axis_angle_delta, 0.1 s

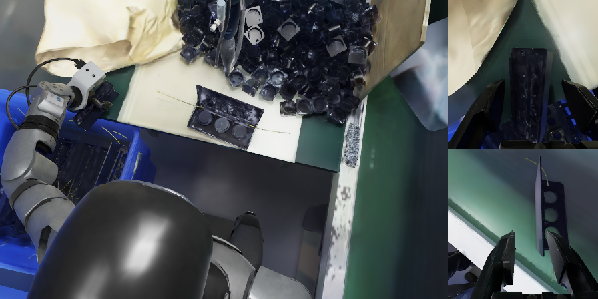R -136 -418 82, 39 -52 -76, -78 -62 2, 37. L 314 356 42, 44 -7 -89, -44 -88 -15, 68. Camera 92 -47 757, 22 6 -97, 24 -97 -1

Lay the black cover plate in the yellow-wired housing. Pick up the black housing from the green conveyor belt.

right position: -1.0 -0.1 0.4; rotation: -0.21 0.46 -0.86 1.6; gripper: 3.6
left position: 0.1 0.5 0.3; rotation: 0.46 -0.34 0.82 1.0
